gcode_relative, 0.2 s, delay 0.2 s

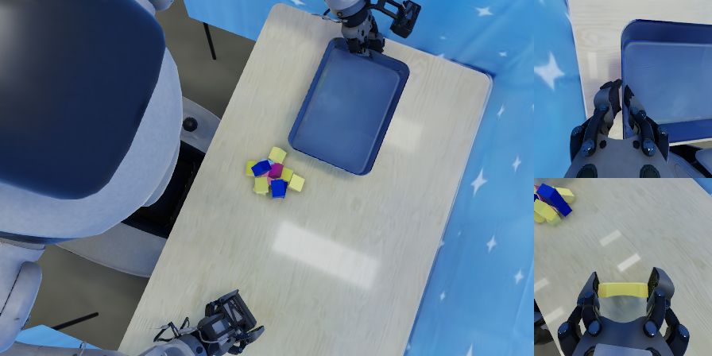R 315 -180 79, 42 64 -64, 83 -55 0, 85. L 345 431 113, 53 -12 -84, -1 -99 14, 2. Camera 308 -59 1103, -6 15 -99, 92 39 0

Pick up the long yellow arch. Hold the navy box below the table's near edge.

T1 G91 G1 X-1.4 Y8.9 Z-0.3 A0.0 B0.0 C2.4 S44.4
T2 G91 G1 X-30.2 Y0.3 Z-1.4 A0.1 B0.1 C-0.1 S0.0
